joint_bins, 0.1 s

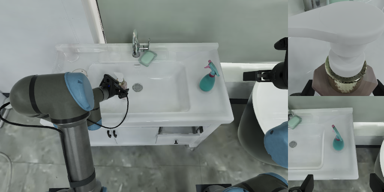R joints -73 -54 -110 -77 83 15, 378 -389 431, 51 1 -86, 0 -100 -2, 87. L joints -85 -136 -124 31 58 32, 620 101 -26, 61 -51 -61, -65 -76 -1, 87. Camera 36 0 972, 46 -2 -89, -2 -100 1

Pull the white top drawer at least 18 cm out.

128 128 128 128 128 128 255 128 128 128 128 128 128 255
